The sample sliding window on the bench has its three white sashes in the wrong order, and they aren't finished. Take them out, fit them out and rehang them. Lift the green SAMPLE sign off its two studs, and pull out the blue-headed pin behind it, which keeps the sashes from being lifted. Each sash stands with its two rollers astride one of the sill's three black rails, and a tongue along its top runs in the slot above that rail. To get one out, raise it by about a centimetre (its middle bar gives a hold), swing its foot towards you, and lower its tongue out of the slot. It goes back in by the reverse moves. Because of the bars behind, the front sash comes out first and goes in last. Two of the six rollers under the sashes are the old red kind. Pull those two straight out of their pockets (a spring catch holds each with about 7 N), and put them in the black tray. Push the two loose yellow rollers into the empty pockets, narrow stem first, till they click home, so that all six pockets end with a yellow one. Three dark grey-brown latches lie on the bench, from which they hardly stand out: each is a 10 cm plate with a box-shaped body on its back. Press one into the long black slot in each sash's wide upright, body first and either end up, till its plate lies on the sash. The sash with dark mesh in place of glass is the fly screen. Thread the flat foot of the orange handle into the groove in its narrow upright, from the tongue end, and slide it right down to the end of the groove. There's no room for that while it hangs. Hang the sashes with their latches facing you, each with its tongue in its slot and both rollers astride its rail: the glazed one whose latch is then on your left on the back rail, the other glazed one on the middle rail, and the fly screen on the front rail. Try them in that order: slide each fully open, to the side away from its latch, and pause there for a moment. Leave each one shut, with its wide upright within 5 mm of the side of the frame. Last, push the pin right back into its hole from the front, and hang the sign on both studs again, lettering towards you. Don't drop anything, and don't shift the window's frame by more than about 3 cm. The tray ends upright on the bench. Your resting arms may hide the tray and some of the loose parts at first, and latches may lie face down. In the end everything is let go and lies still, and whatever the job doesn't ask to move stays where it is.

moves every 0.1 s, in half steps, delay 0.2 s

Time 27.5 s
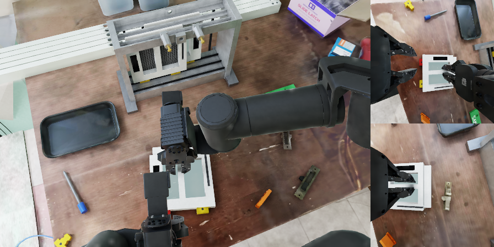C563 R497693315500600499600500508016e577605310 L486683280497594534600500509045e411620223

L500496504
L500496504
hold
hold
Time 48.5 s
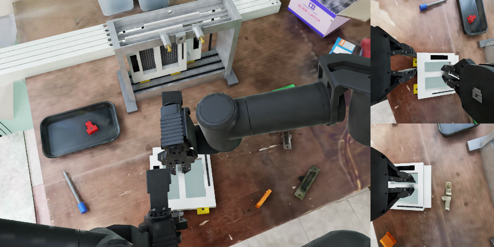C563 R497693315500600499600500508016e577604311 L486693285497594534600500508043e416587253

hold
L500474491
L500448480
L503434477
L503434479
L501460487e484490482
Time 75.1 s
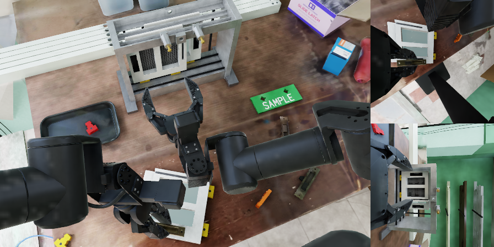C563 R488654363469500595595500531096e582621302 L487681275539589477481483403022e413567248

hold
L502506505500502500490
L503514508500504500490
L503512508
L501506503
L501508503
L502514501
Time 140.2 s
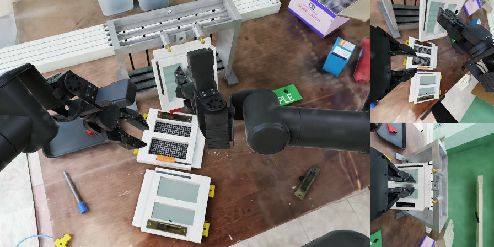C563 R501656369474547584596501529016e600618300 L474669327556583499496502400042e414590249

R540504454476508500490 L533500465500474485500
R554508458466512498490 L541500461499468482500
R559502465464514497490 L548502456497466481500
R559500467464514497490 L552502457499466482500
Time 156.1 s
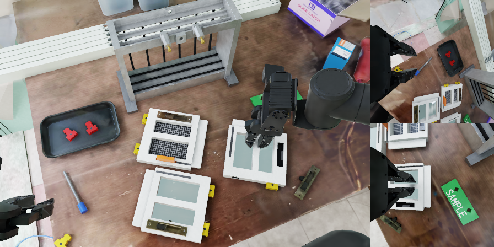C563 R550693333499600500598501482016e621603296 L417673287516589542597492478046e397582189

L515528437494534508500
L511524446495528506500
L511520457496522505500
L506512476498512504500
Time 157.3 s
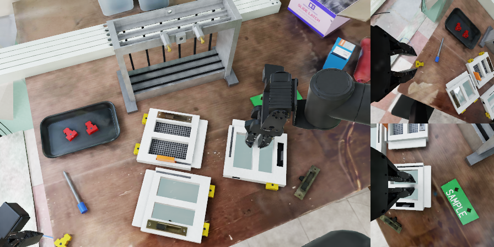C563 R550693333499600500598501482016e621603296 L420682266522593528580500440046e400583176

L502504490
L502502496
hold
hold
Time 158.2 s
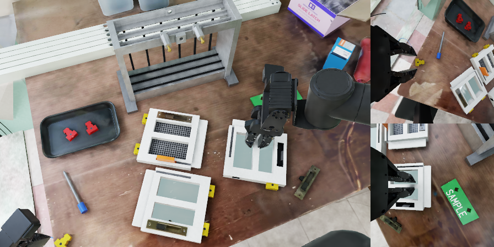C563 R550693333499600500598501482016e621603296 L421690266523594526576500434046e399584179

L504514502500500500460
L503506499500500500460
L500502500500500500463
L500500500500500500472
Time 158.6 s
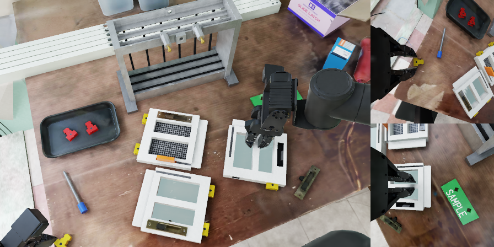C563 R550693333499600500598501482016e621603296 L422694266522594526575500434033e398585182

L500500500500500500472
L498500499500500500472
L506456501
L512414503499500497490
L535420520502498495490
L555452524503494493490
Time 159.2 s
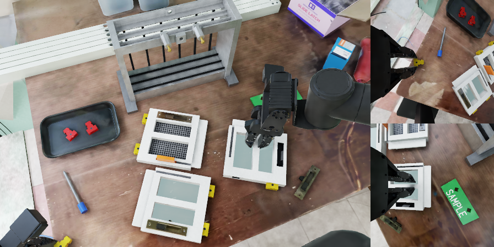C563 R550693333499600500598501482016e621603296 L423689265523594524575498434029e399585181

L571470518501496492490
L570476520501496492490
L570480520501496492490
L570482520500494491490
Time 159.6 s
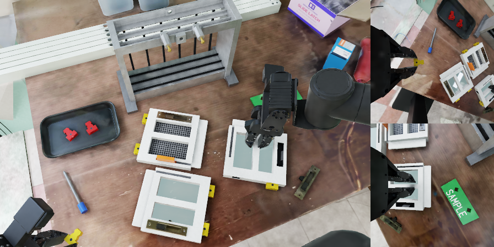C563 R550693333499600500598501482016e621603296 L434680268527593525578494437029e398584182

L543488512
L542488514500498496490
L556488516501496494490
L572484519500496491490
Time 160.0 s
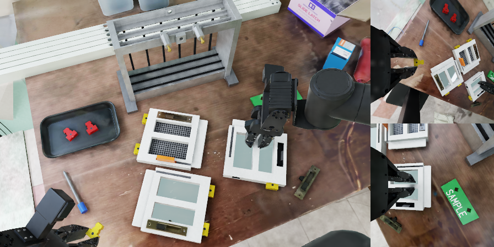C563 R550693333499600500598501482016e621603296 L446678270531591526580490440029e397583189

L543490511501498494490
L543490512500498496490
L557490515499494493490
L575486518500496491490e501520547
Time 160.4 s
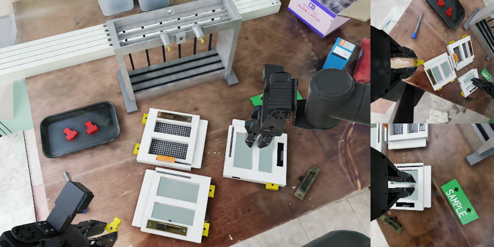C563 R550693333499600500598501482016e621603296 L457676273535590526581486443029e396584196

L543492511e502518525
L548494510500496496490
L559494515500492496490
L575492518499494493490
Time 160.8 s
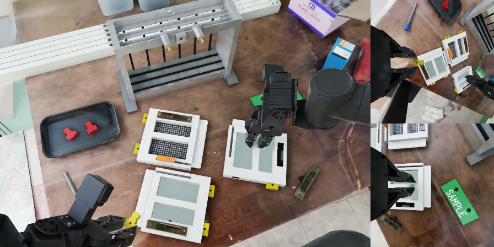C563 R550693333499600500598501482016e621603296 L468674275537589527582482446029e396586203

L546496510
L545498511499496497490
L558498517499492497490
L576498516499494497490
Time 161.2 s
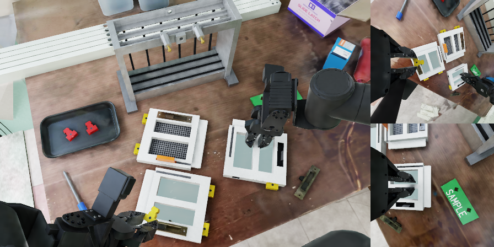C563 R550693333499600500598501482016e621603296 L479673278539588528584479450029e397589212

L544500509
L546502510498494499490
L557504519499490502490
L575504518499492502490e536544571
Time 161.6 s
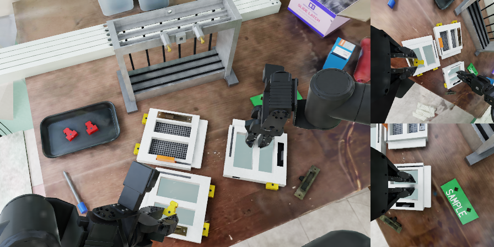C563 R550693333499600500598501482016e621603296 L490673282538588530586479454029e400592222

L545504511e523532541
L548506515499494502490
L555510524499488508490
L575512523497488507490
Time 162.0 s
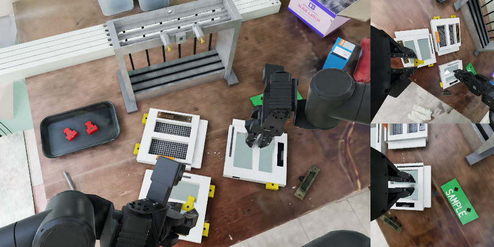C563 R550693333499600500598501482016e621603296 L500674284535588531589480458029e404598231

L545508511498494504490
L542512514499492506490
L550518525499486513490
L573520524496488514490
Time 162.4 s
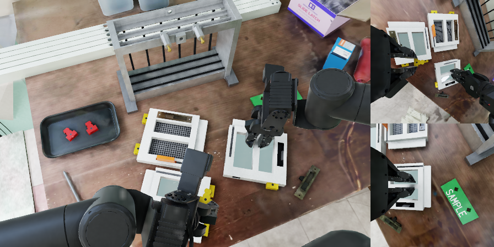C563 R550693333499600500598501482016e621603296 L510676289527590534593485467029e415604245

L544514513497494507490
L543516517499492508490
L547522523499486513490
L560522518498490510490
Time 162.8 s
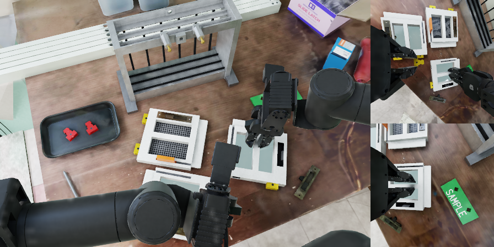C563 R550693333499600500598501482016e621603296 L520679294516593534596492474029e428609256

L542518514499492508490
L521524512498494505490e536492523
L511528505e521488516
L501526507
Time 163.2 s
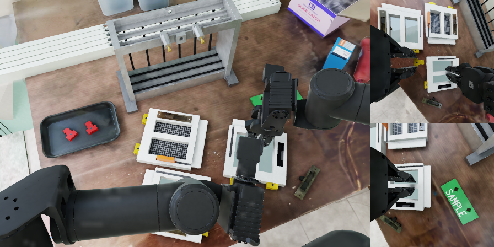C563 R550693333499600500598501482016e621603296 L529683297508594534598499481029e440612262

L502522505
L505518504
L504516502501498503490
L505514502e512494508
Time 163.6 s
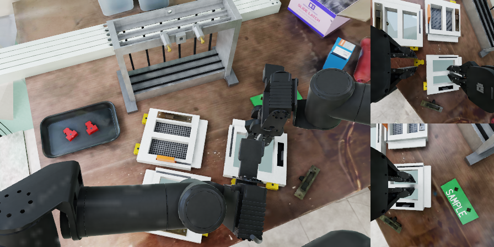C563 R550693333499600500598501482016e621603296 L530688298507594534598499482029e443612264

L505514502e509492509
L500512504
L500508504
L501502503
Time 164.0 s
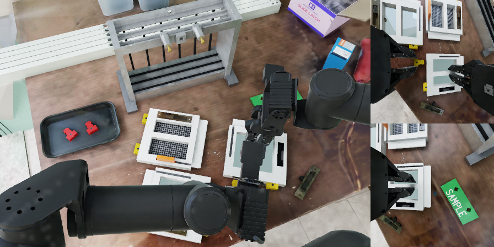C563 R550693333499600500598501482016e621603296 L531691298505594534599500483029e445612265

hold
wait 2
L504500506
L506500511
L504500515
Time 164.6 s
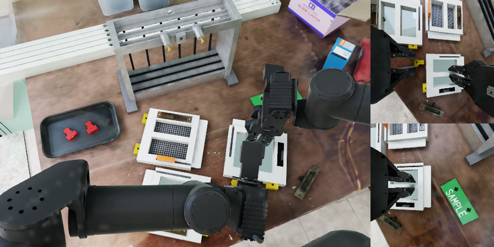C563 R550693333499600500598501482016e621603296 L531692299505594534599501483029e445612265

L502498514
L501498512
L501500507
L502502505
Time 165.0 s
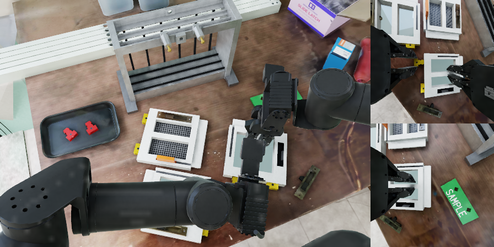C563 R550693333499600500598501482016e621603296 L531693301505594534599501483029e446611265

L501504503
L503500508
L502496514
L503496519
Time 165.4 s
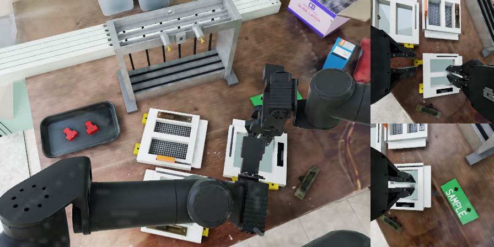C563 R550693333499600500598501482016e621603296 L531693302505594534599501483029e447611266

L501498522
L504498521
L502498516
R496500498 L500498515
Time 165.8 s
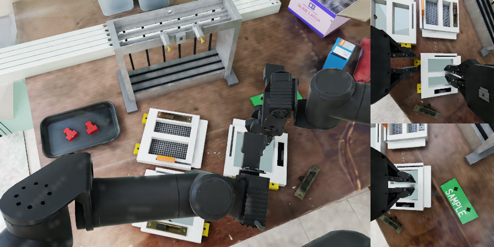C563 R551693334499600500598501482016e621603296 L532693304505594534598501482029e448610266

L502498516
L502498521
L501498518
R497500497 L500498515
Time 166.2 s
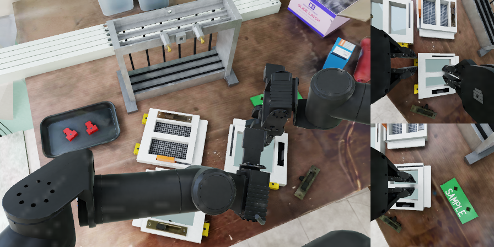C563 R551693334500600500598500482016e621603296 L533693306505594534598501482029e449610267

R495500496 L499498513
R494500495 L499498513
R495500496 L499498513
R495500496 L499498513e497506497
R494500495 L499498513e497506497
R494500495 L499498513
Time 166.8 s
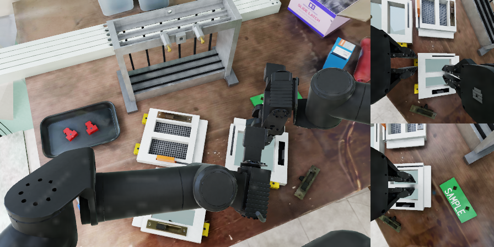C563 R551693334500600500598500481016e621603296 L533693307505594533598501482029e450610267

R494500495 L500498511
R494500493 L500498511
R494500493 L500498511
R494500495 L500498511
R494500495 L498498510
R494500493 L498498510
R495500496500500500517 L499498508
R497500497500500500517 L498498504
R498500499499498502515 L500498500
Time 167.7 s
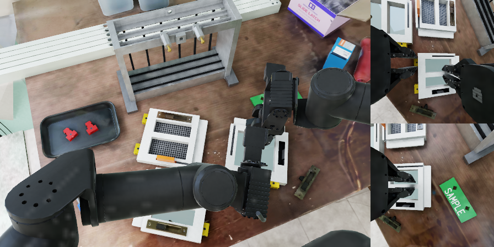C563 R551693334500600501598500481016e621603296 L533693307505594533598501482029e450610267

R505500509502500501506 L501500494
R509470509 L500500496501500498516
R513438506503504499500 L499500497500500500516
R509420509504506500500 L498500499500500500514
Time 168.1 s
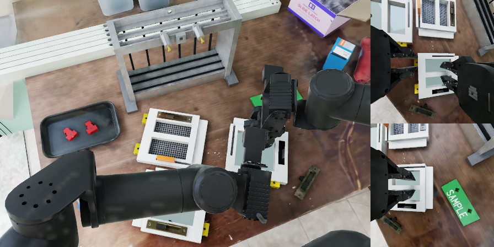C563 R550692333499600499599501483031e621603295 L533693307506594534598500483029e450611267

R526444490508514497513 L498500499500500500506
R544470469511524496513e547464468
R551486459509522495510e546466466
R549492458509522495500 L495472491
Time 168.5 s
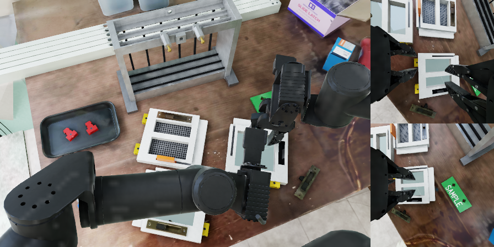C563 R552682332500600501598501478034e625599294 L533693307506594534598500482043e449611267

R549498458511524494500 L493444482
R552506451510524493500 L496426480503502497500
R552506447509524495500 L486430483513504495500
R553504449509524495500 L476438485520506496500
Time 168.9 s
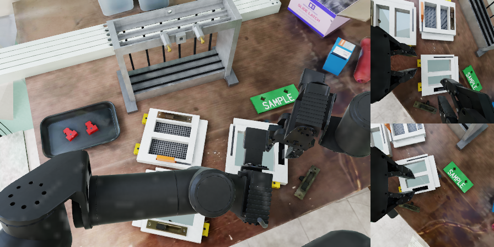C563 R561680323504600508593500462044e634593287 L532688304505594534598501483043e447610267

R549504454507522494500 L474450484520508496500
R530504472503514497500 L484468491512506497500
R525502478503512497500 L485480493510504498500
R527500484505512498500 L485482495510504498500e476474496
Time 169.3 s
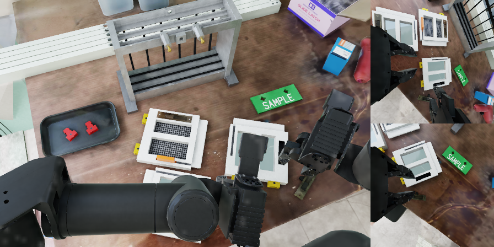C563 R571681312508599512585499447044e640590279 L528676301510589544598500478043e438606264

R528502477503512497500 L485484493510504498500e477470498
R524502485503510497500 L486484498510504498500
R519500487503508497500 L488490497507502499500
R517500492503508497500 L490492498506502501500
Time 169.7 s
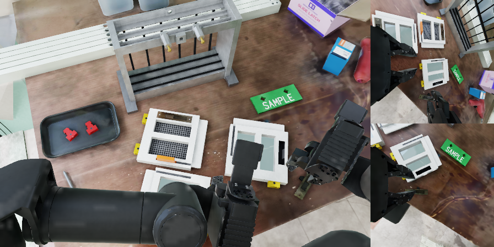C563 R575682308510598514581500441044e641589277 L526672300513586550597499476043e433603262

R517500492503506497500 L493492497504502500500
R517500492503506499500 L492490499505502498500e490478502
R517500492503506499500 L492490499507502499500e490476502
R513498495503506499500 L491492500
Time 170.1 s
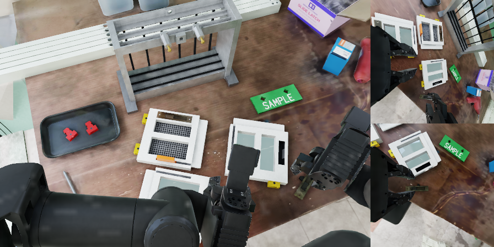C563 R578682305512598515578500438044e642589276 L524670299515583553597499474043e431602261

R509498500 L496498500
R506498505
R506498507
R504498506
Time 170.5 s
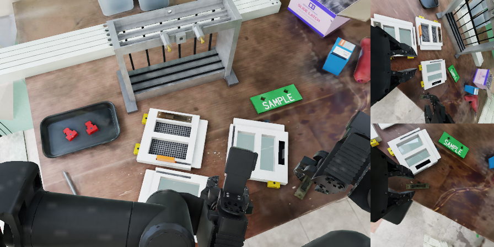C563 R579682304512598515577500436044e643588275 L523669299515582555596500474043e430599261

R504498506
R505498504
R503498503
hold
hold
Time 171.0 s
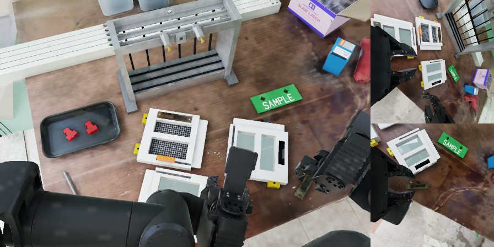C563 R579682304513598516576501436044e643588275 L523669299515582555596500474043e430599261

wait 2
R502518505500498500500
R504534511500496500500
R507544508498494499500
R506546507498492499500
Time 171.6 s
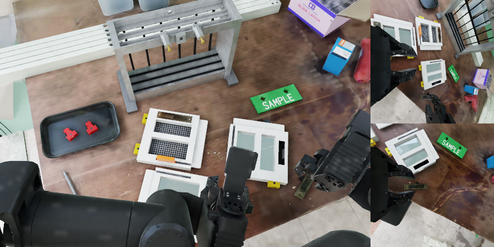C563 R580684305513598517577501436044e643588275 L523669299515582555596500474043e430599261

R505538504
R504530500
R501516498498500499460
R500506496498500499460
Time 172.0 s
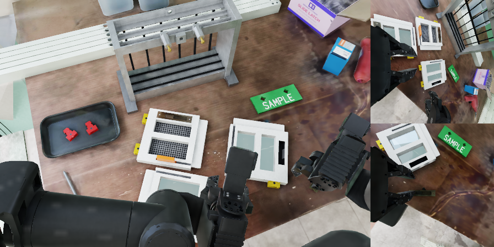C563 R581691308512598517579501439044e642590276 L523669299515582555596500474043e430599261

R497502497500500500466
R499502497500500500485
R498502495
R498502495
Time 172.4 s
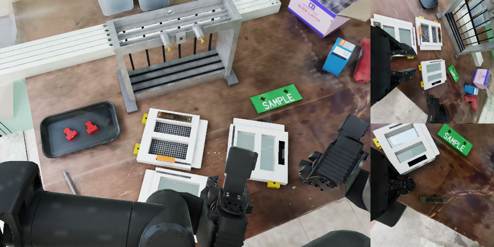C563 R581693308513598517579500438000e642591276 L523669299515582555596500474043e430599261

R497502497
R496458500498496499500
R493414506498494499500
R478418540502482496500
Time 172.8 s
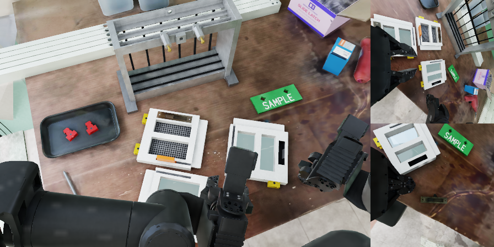C563 R581692306513598515579499439000e641591276 L523669299515582555596500474043e430599261

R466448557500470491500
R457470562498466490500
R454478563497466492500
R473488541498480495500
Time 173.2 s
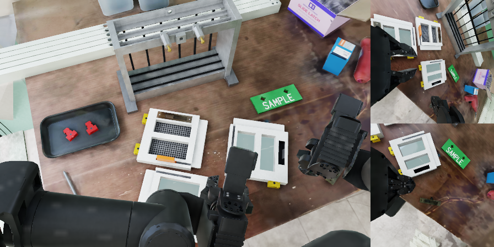C563 R577680311516598514588493452000e641588278 L523669299515582555596500474043e430599261

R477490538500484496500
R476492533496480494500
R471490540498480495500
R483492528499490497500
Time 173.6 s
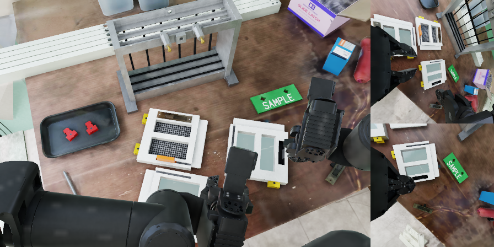C563 R571678319519597514594487468000e636592284 L523669299515582555596500474043e430599261

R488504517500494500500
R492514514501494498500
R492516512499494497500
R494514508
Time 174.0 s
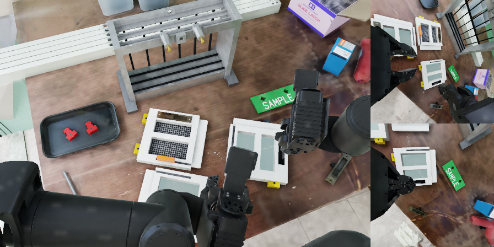C563 R568678323519597515596484476000e633594288 L523669299515582555596500474043e430599261

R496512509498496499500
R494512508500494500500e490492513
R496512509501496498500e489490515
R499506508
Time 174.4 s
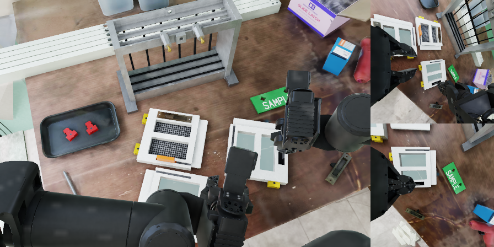C563 R567681325520597514597483480000e631595290 L523669299515582555596500474043e430599261

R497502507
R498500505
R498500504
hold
